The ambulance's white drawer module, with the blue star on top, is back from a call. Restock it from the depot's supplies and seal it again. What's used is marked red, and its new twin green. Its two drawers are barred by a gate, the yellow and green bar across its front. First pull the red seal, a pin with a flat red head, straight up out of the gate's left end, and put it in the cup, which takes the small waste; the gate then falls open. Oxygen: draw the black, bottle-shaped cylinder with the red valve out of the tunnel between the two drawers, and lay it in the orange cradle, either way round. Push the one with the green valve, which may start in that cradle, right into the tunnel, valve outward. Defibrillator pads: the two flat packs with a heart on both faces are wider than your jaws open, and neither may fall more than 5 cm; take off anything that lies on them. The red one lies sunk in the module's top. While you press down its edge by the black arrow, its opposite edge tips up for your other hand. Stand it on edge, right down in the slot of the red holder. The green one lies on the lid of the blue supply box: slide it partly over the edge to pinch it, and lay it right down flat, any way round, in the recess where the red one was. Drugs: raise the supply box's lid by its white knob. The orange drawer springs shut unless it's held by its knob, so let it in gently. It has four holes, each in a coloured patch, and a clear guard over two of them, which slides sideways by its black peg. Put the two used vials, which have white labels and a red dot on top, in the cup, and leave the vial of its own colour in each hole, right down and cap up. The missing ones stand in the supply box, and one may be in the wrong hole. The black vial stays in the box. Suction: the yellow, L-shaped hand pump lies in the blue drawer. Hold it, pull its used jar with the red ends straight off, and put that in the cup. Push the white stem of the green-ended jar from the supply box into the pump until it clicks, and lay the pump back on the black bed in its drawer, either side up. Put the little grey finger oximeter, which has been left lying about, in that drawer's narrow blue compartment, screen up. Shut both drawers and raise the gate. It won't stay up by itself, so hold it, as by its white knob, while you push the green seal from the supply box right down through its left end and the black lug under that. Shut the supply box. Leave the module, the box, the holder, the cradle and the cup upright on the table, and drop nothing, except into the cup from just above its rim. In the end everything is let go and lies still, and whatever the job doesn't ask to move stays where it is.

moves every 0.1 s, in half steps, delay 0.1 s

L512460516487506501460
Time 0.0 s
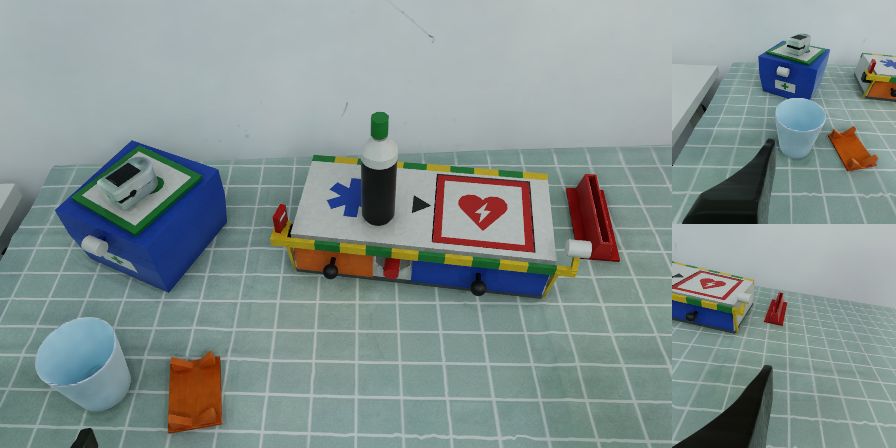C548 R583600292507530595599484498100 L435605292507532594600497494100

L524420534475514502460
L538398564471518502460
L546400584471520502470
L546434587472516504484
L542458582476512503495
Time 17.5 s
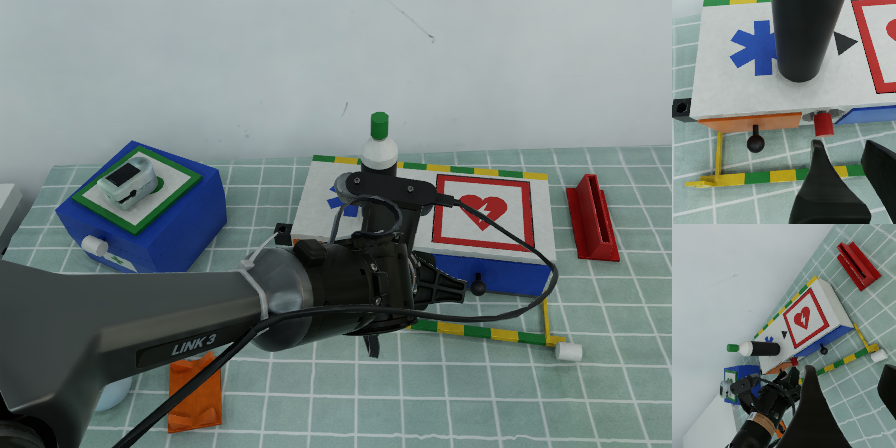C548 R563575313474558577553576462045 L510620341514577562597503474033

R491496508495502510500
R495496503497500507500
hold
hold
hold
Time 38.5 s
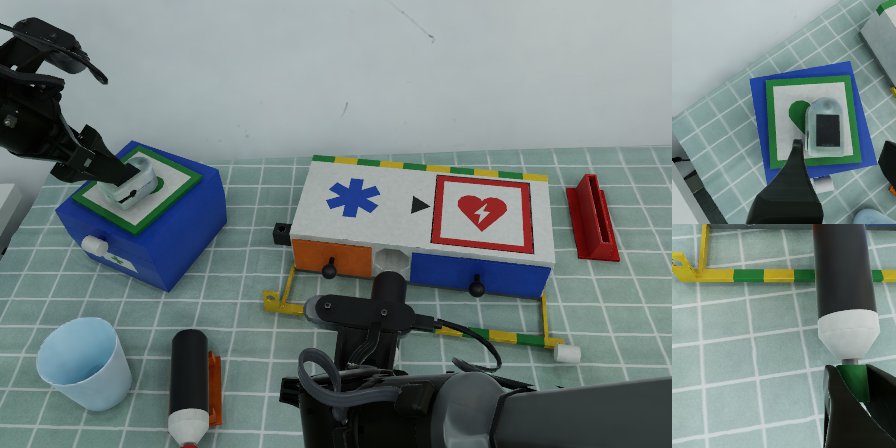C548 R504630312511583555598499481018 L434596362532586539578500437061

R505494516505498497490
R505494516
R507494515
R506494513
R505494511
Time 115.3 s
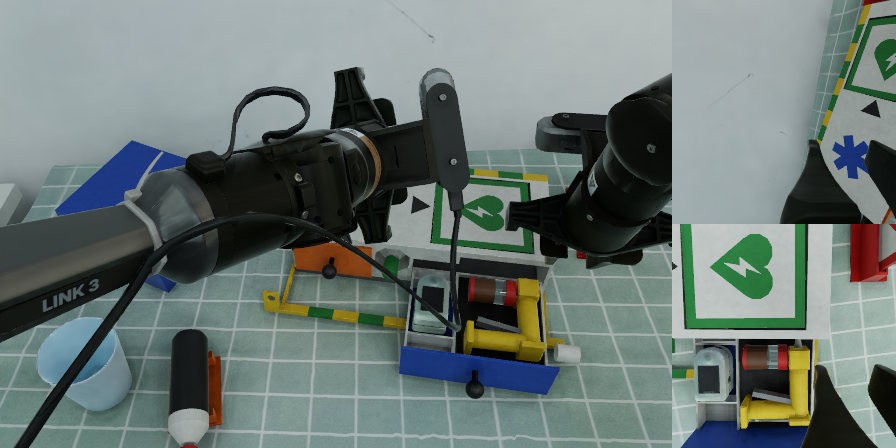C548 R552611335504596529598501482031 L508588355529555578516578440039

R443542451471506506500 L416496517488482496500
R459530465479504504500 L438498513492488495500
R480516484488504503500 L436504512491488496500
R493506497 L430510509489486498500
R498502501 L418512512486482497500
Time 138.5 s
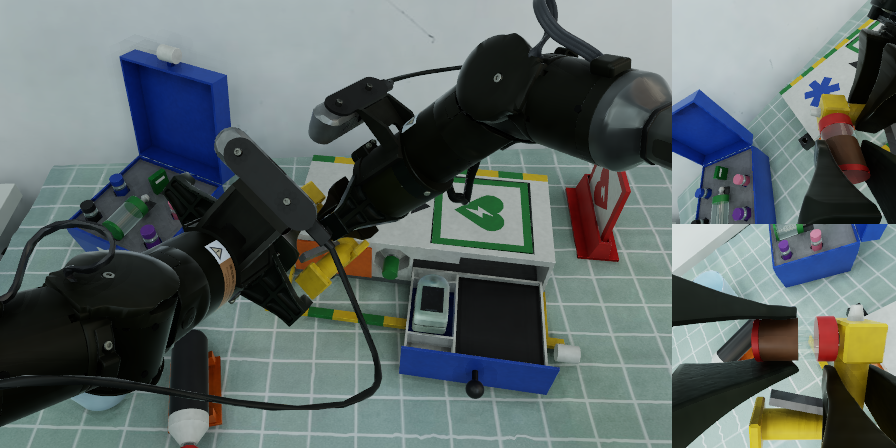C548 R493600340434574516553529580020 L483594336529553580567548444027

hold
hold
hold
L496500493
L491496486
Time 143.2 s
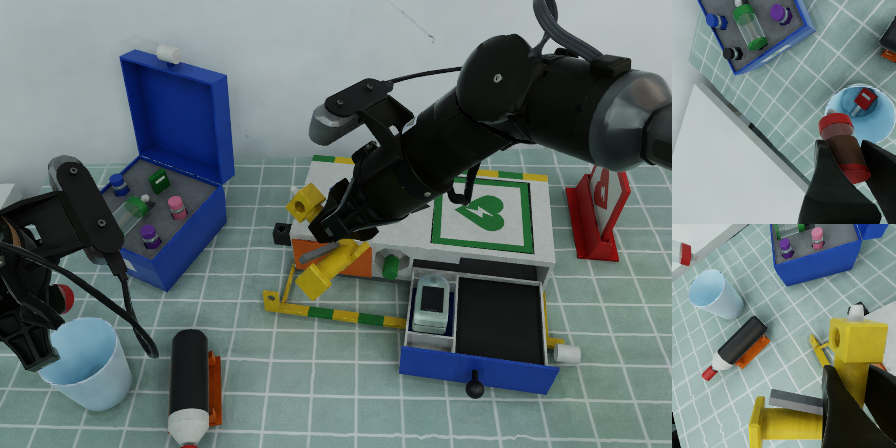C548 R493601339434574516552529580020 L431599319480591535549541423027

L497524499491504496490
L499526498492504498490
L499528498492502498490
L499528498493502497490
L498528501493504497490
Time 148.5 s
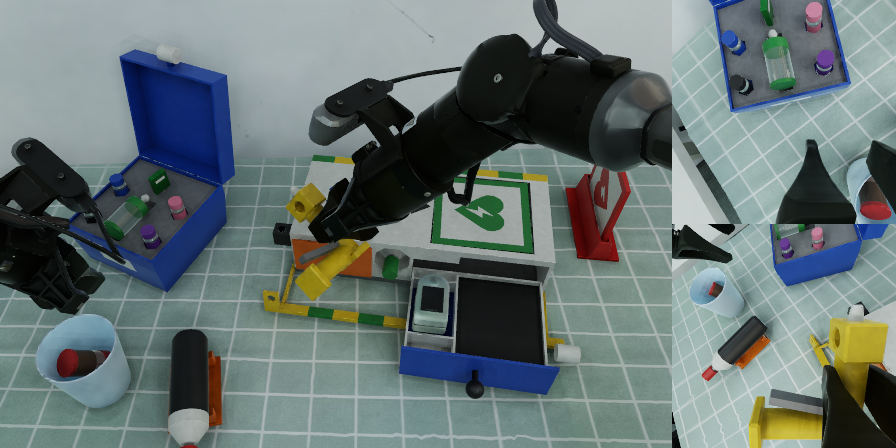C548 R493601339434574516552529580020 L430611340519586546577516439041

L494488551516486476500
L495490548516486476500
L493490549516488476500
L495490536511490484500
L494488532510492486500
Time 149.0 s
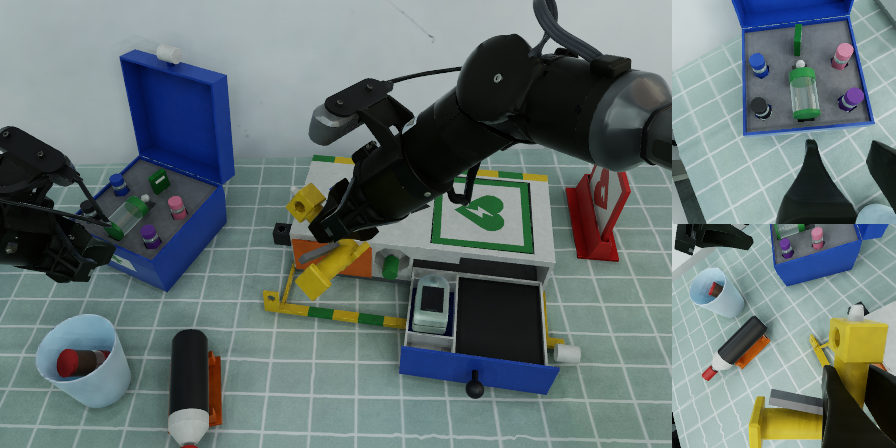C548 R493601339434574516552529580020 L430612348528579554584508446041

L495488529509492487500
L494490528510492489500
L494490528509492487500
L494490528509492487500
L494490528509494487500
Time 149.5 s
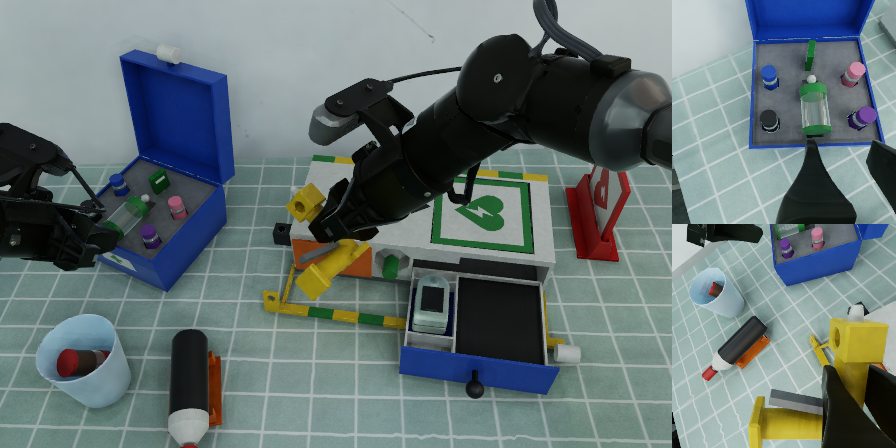C548 R493601339434574516552529580020 L430612352532574559587502450041

L496488524510494489500
L496488517507496493500
L496488512505498497500
L495490508
L497490507
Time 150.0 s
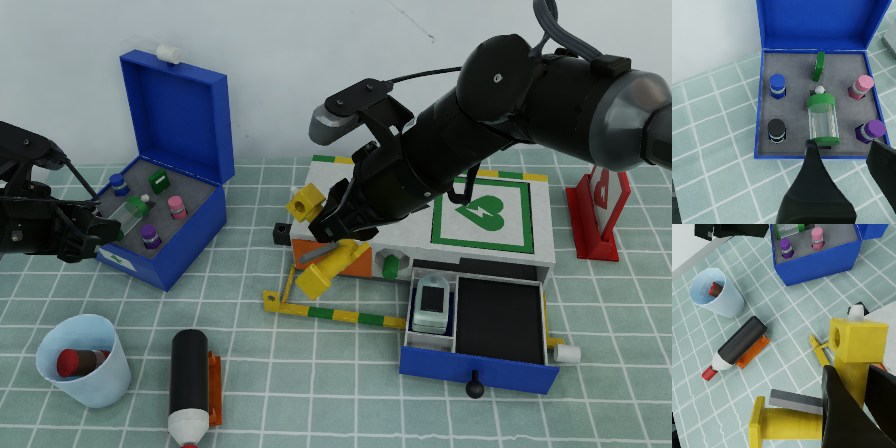C548 R493601339434574516552529580020 L429612354534571561588500452041

L495488508
L495488508
L497492507
L499496503
hold
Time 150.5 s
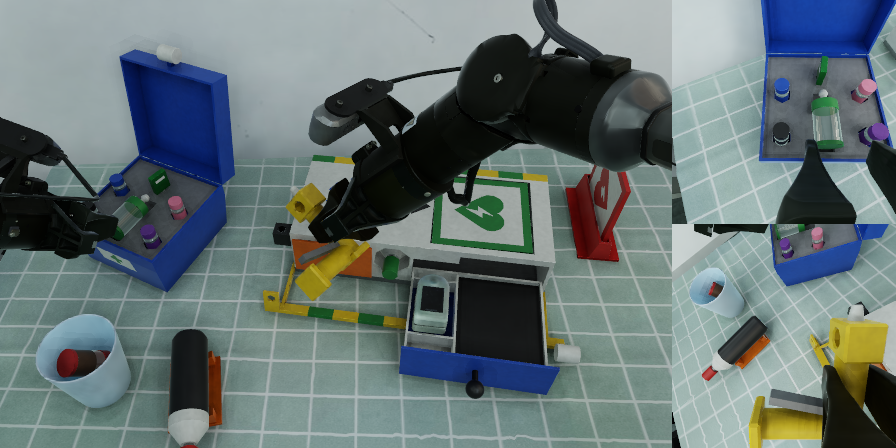C548 R493601339434574516552529580020 L429611355533571562588500453041

hold
L504510507
L509524514
L509522514
L509522514
L513522513
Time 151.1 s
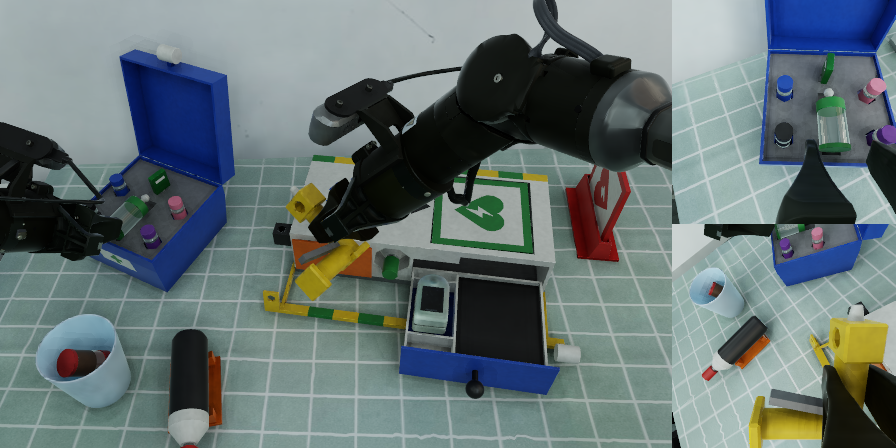C548 R493601339434574516552529580020 L429615357533571563589499454041

L513522513
L511516510
L510512508
L510512508
L513514509
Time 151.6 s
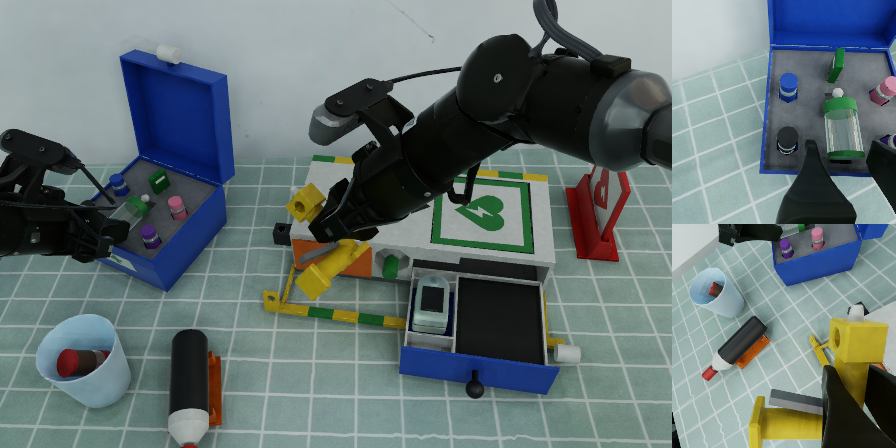C548 R493601339434574516552529580020 L429618359532571563589500454041

L513516509
L513516509
L510510505
L509504504
L508502502
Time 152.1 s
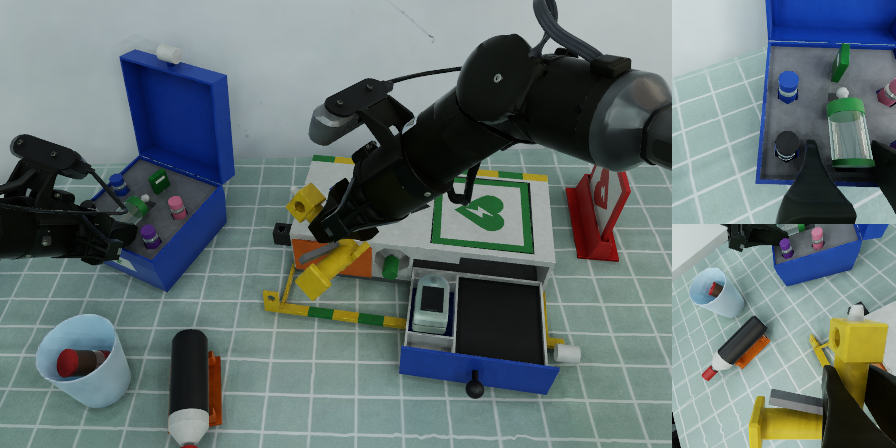C548 R493601339434574516552529580020 L430621360532571563589500454041

L510502501
L509502499
L509502499
L506500498
hold
hold
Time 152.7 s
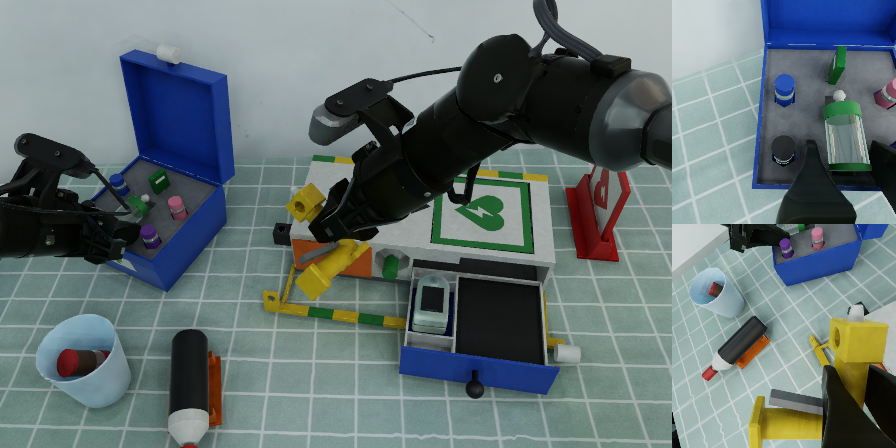C548 R493601339434574516552529580020 L431621361533571563589500454041

L502502499500500500460
L500500500500500500460
L500500500500500500473
L499502498499500498473
L499502498499500498473
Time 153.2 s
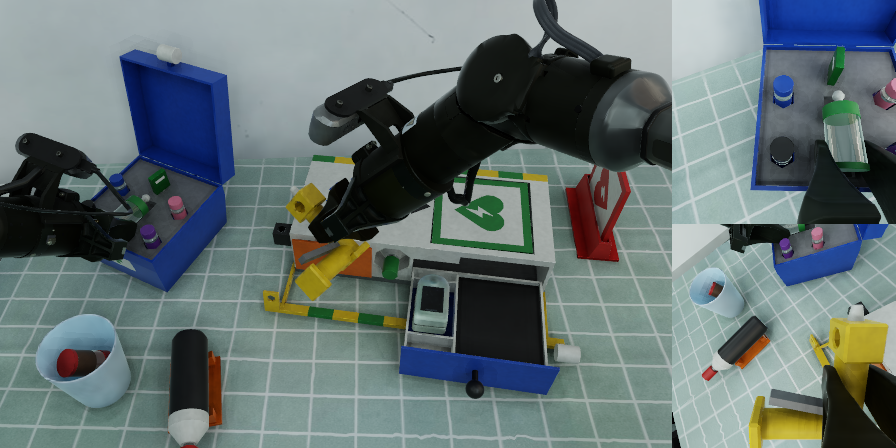C548 R493601339434574516552529580020 L431621361533571563588500453027

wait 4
L502468499
L502434499503500501490
L506396494510500501490
L509366492521502503490
L528392473514500496490
L544428453502500489490
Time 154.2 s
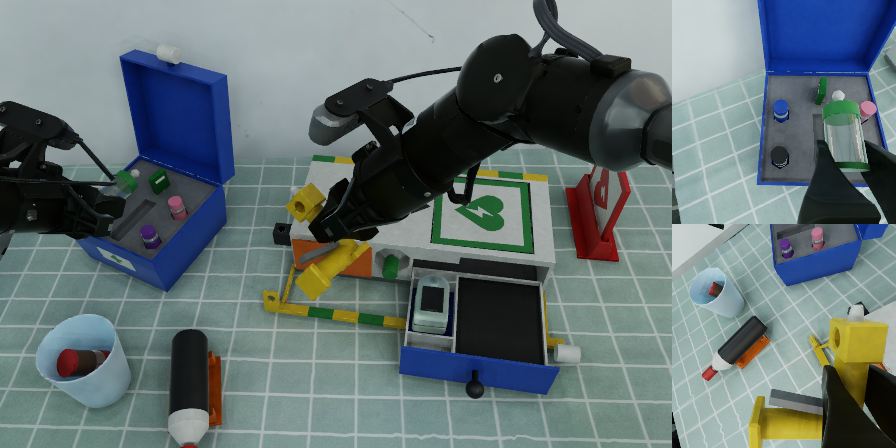C548 R493601339434574516552529580020 L432607359533568566589502454027

L558458438492500484490
L544480451490502488490
L542486447488502489490
L544488439487500487490
L553490426483500485490
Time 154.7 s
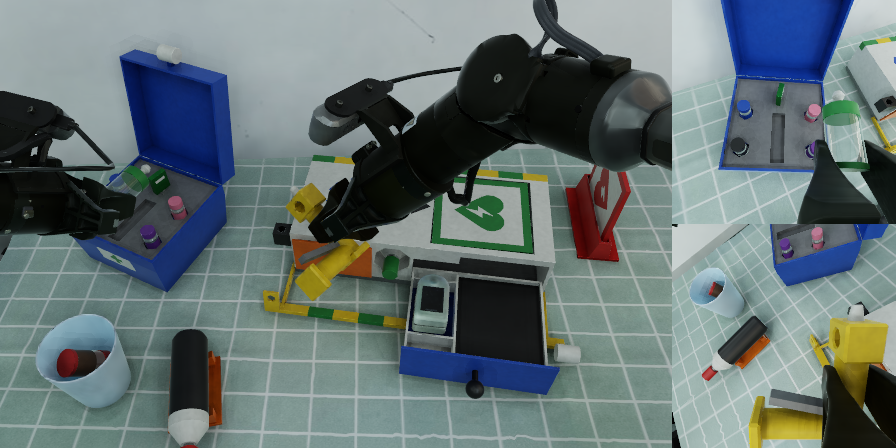C548 R493601339434574516552529580020 L440601350539568562589492454027

L541490446488500489490
L539490445485500488490
L541492438483500487490
L550492426479500485490
L539494445485500491490
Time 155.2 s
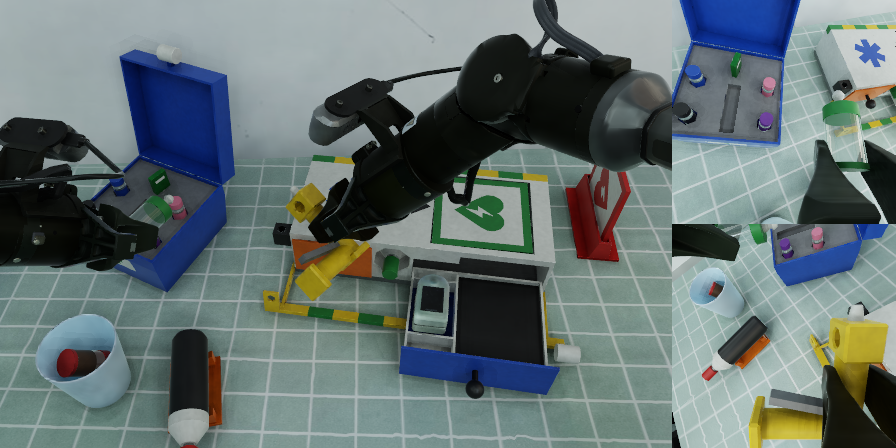C548 R493601339434574516552529580020 L449600338545571554587477457027

L548486456484502489490
L560480460481502488490
L569474459477504486490
L573466470476504489490
L571462481479504492490
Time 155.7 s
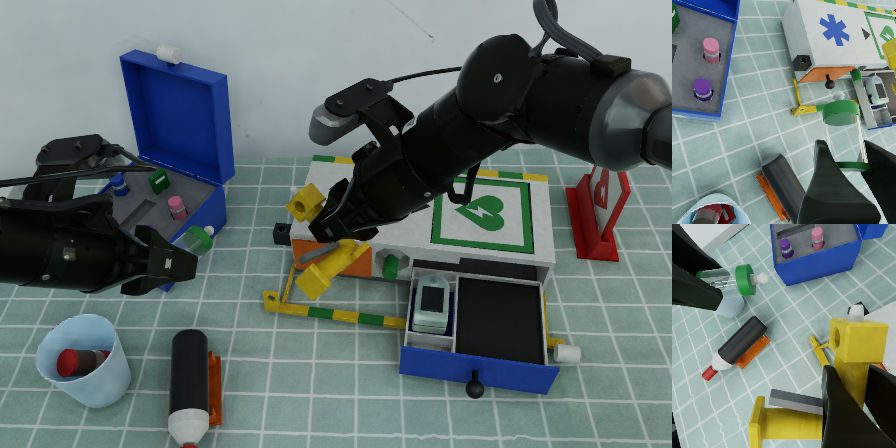C548 R493601339434574516552529580020 L463598328554575539583461460027

L564464488481502496490
L553474490483502496490
L536484494486500497490
L527490502492500498490
L524494508496500500490
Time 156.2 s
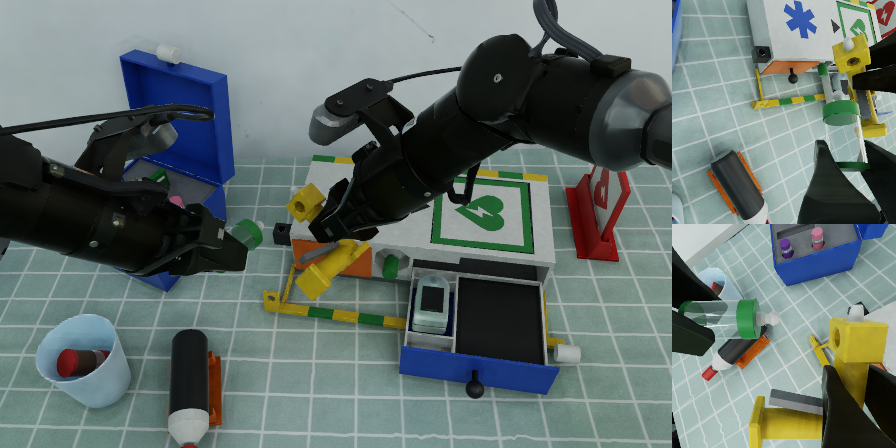C548 R493601339434574516552529580020 L474594326557577529581453464027

L522494512497500502490
L520494513
L517494513498500501490
L516494511
L516494511499500498490
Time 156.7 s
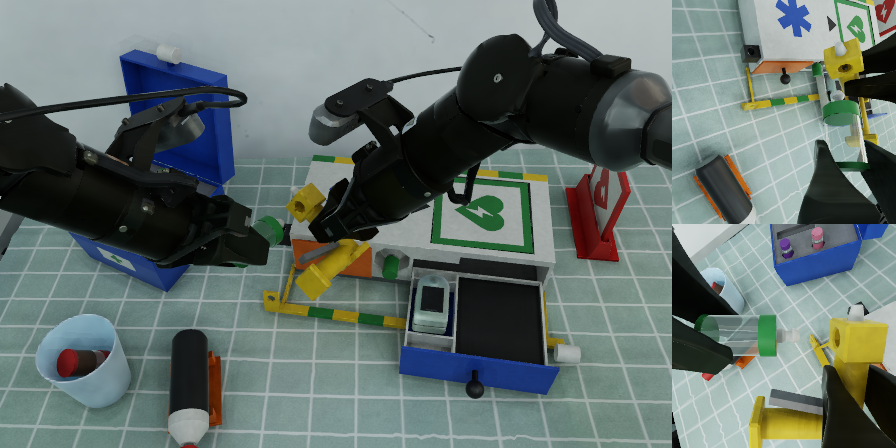C548 R493601339434574516552529580020 L478594327557578527581453466027

L515492509
L510492508
L506492506
L502492503
L502494503
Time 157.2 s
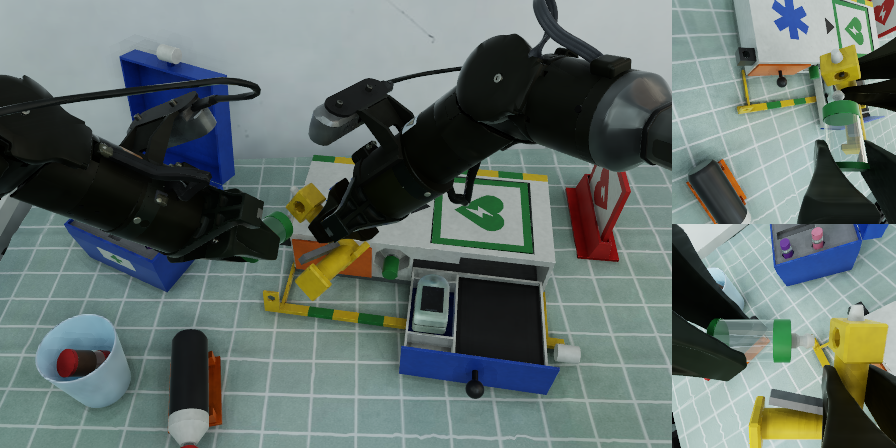C548 R493601339434574516552529580020 L479594329557578526581452466027

L502494503
L502494503
L501496502
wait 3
L503500505
L506502510503498498490
L509504514504498495490
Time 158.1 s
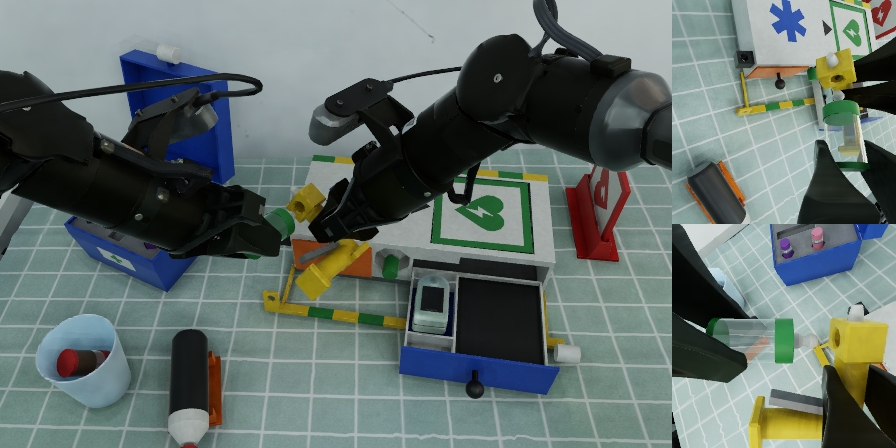C548 R493601339434574516552529580020 L480593329557578526581452466027

L506504517504498495490
L508504516
L507502515
L506500517
L507498515
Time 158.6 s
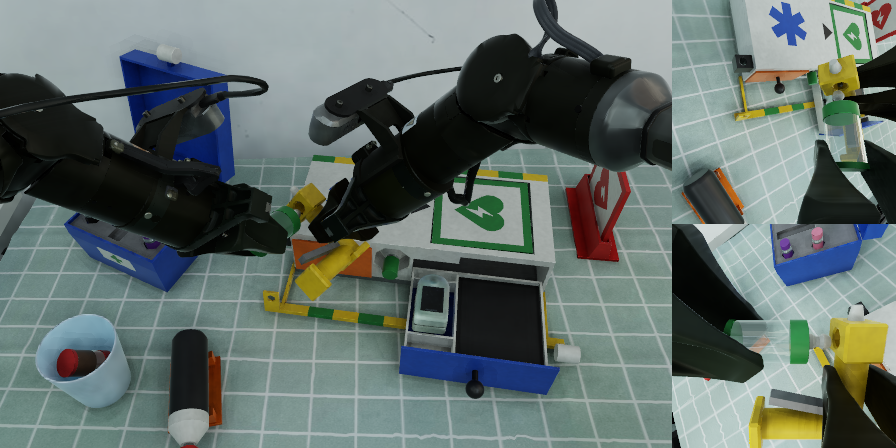C548 R493601339434574516552529580020 L481594331558577526580451466027

L505498511
L503498508
L503498508
L503498508
L503498508
L502498506
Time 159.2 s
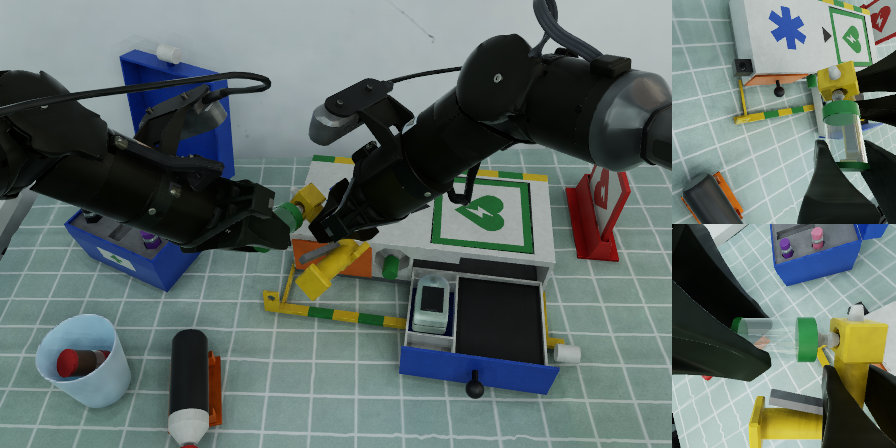C548 R493601339435574516552529580020 L481594332558577527580451466027

hold
hold
hold
hold
L504502507
L509502514
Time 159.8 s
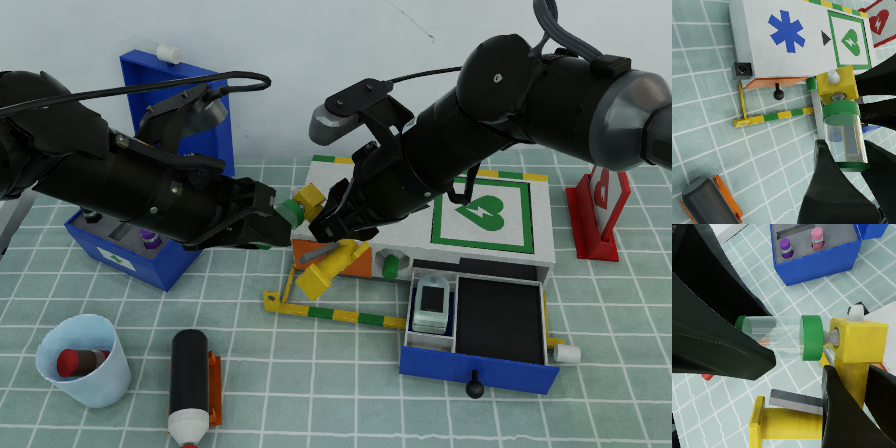C548 R493601339435574516552529580020 L482594333559576528580451466027

L510504515501498502490
L507502512
L507502512
L507502512
L509502514501496502490
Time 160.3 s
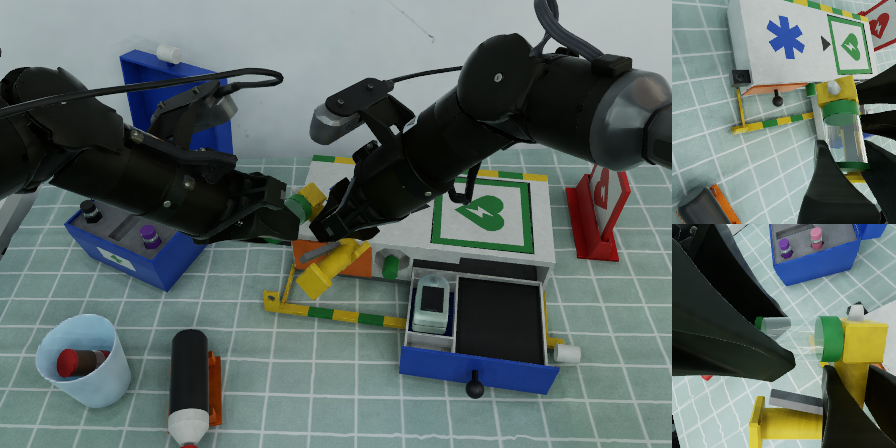C548 R493601340435574516553529580020 L484595335559576528580451466027

R496500498 L508502516
R495500496 L506502513
R493500493 L504502510
R493500493 L503502508
R493500493 L502504506
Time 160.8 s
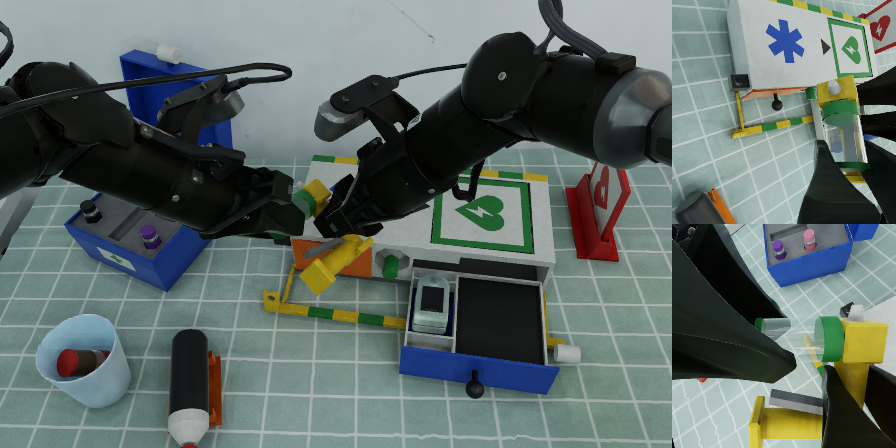C548 R494601341435574518554528579020 L484595336558576528581451466027

R493500493 L502502506
R493500493 L502502506
R494500494 L502502506
R494500494 L500502504
R493500493 L500502504
R496500493 L500502504
R496498493
R496498493
R496498493
R496500493
R496498493
R496498493
R497500495
R497500495
R497500495
R497500495 L499498498503500501514
R497500495 L494496494503500501513
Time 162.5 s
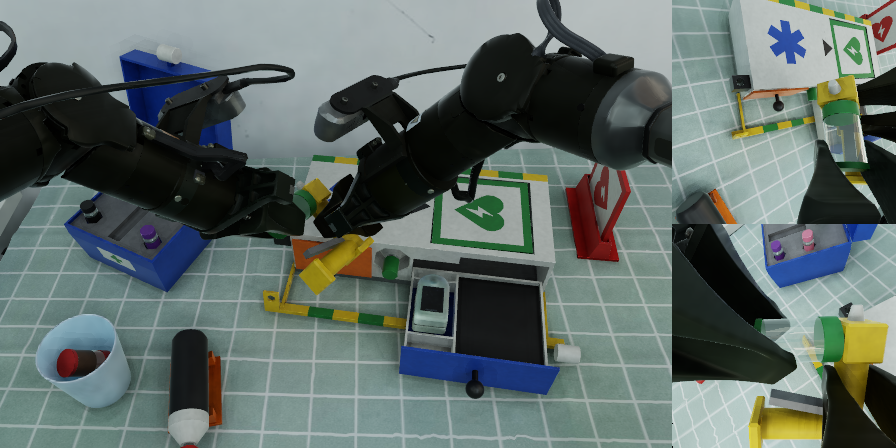C548 R494601341435574518554528579020 L485595336557577529581452466028

R497498495 L494498494502500499511
R516500521502506499490 L493500485
R524498534504510500490 L494502483
R520498532504510500490 L494502483
R518498529504508500490 L495502482
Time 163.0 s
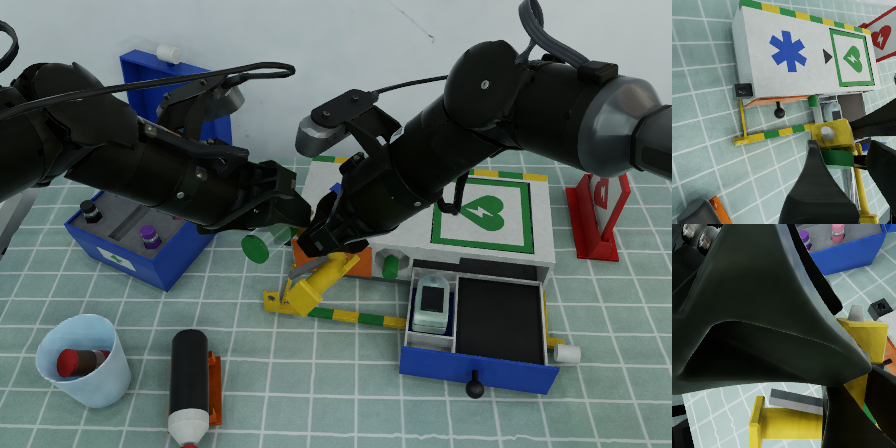C548 R490601336434574511549531581020 L485594338557575532581452467039

R514500522504506500490 L493502481
R509502514 L494502483
R504502507 L498498485
L496496490
L497498495
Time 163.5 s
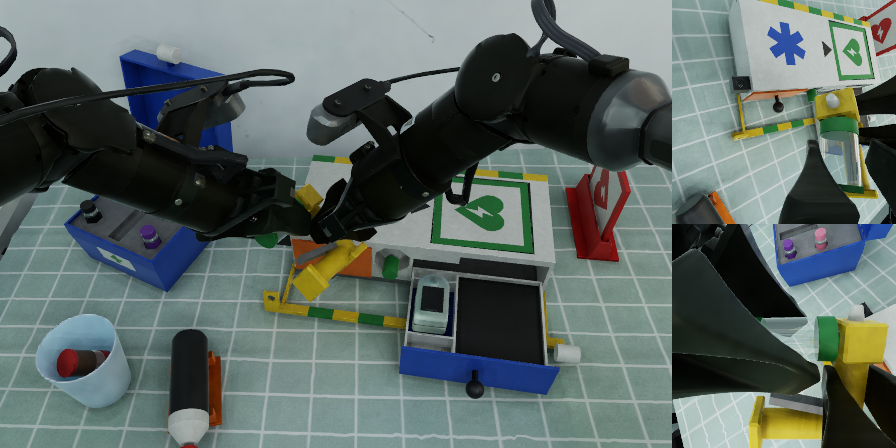C548 R492600339434574515552530580020 L485595336558576530581452466039

hold
hold
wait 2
R514504496497508495490 L481482486501498502500
R527506495493518493490 L461464472504498502500
R538506493492524491490 L448452462506496501500
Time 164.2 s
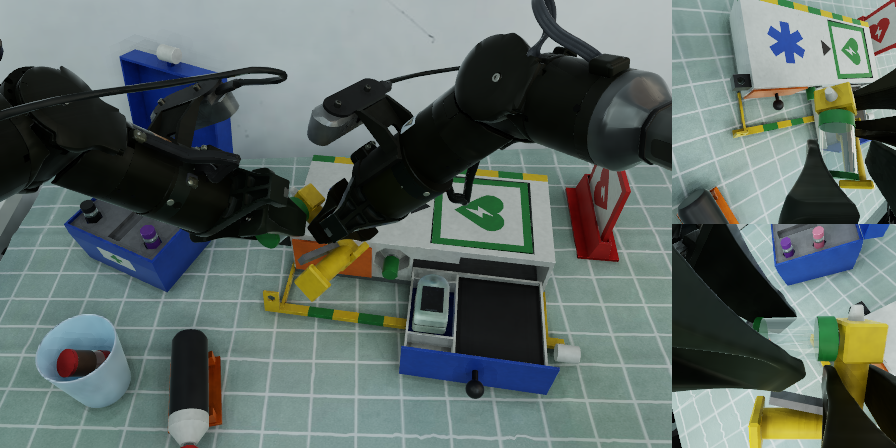C548 R494601339436575517555529578020 L482592334558575532581452466039

R531504492493520493490 L459466469
R535506492493520493490 L458488460510496505500
R540508492490524492490 L452504450517492508500
R545508488489526490490 L446510444524492511500
R554510487487532487490 L454532479535488514500
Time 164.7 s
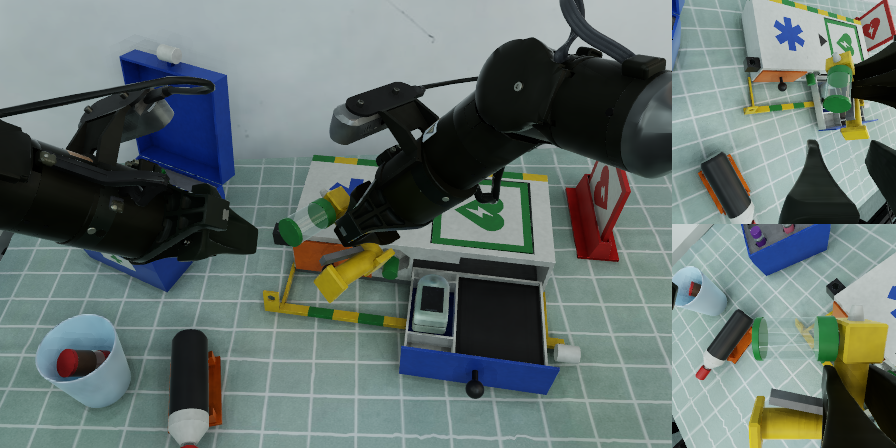C548 R501601338444580522568530567020 L473588322556574538583456465039

R561510485486536485490 L463554512542484518500
R560512486486534485490 L473566543539484520494
R555512486487532487490 L482564558534484521494
R550512485487528487490 L488560564530486521500
R557512481486532485490 L493544545517490515500
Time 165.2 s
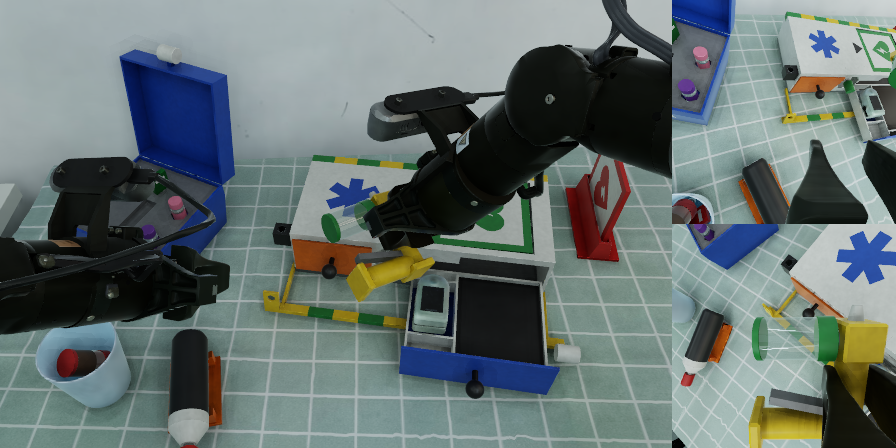C548 R511602336457586527584527548020 L467600327542568560590475465034

R564514478485536484490 L495524527508494509500
R570516477482538483490 L500508512
R573516477482540483490 L503506508
R572520476481540481490 L502506506
R572522476483540480490 L502506506
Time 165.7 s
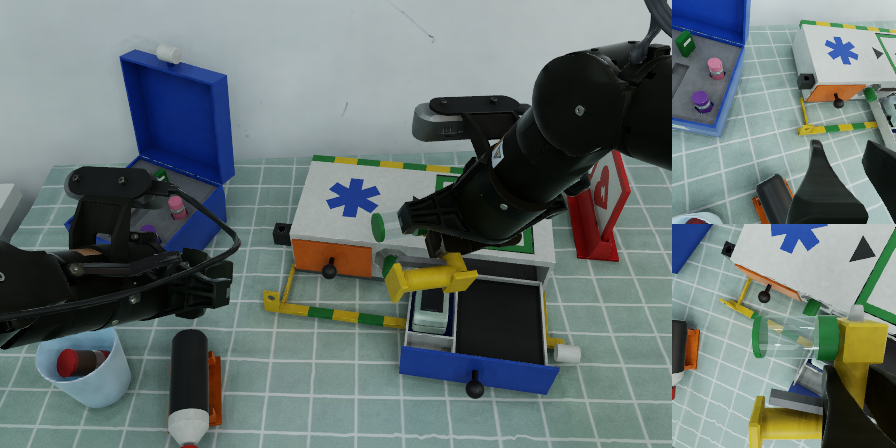C548 R524603334474592528595521521020 L466602330538568563592480466034

R572532476483540480490 L502506506
R573538477483540480490 L500504504
R570544477484538482490
R562546478485532484490
R554542480486526485490
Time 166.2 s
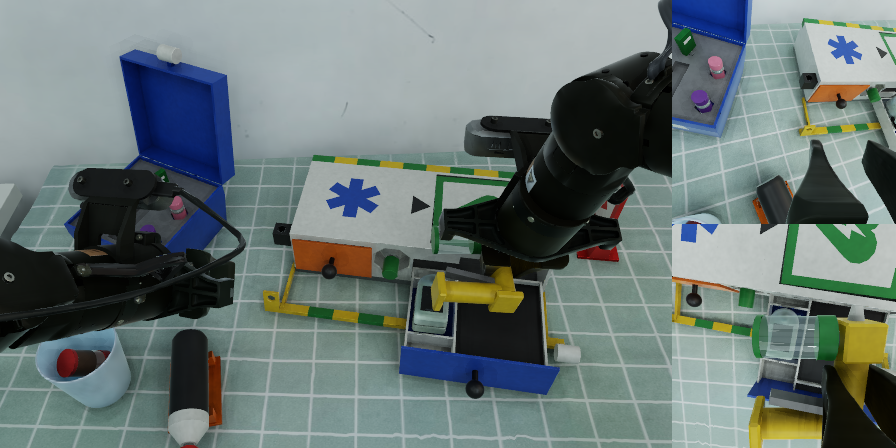C548 R535608331490597524599511496020 L466603330538568563592480467034

R535530485489516490490
R526532486490512492490
R524536485492510491490
R522538486492508491490
R520536490493506493490
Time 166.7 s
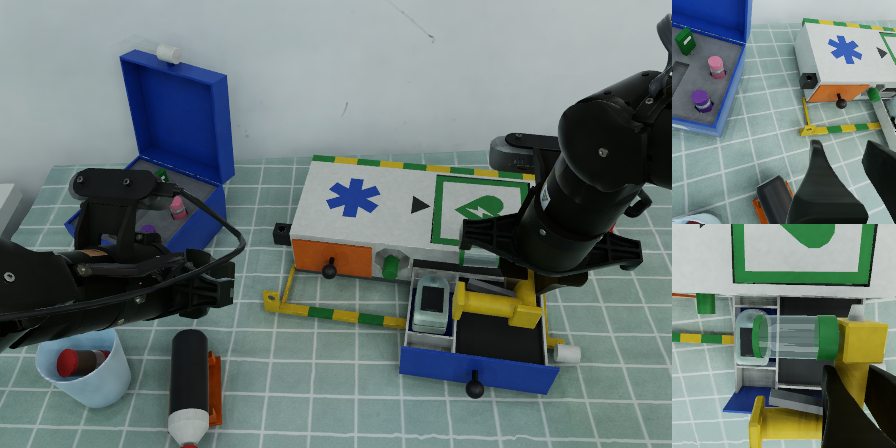C548 R541613329498598520598506483020 L466603330538568563592480467034

R516532492494506494490
R516532492495506496490
R516532492494506494490
R516530492494506494490
R514526491494504494490
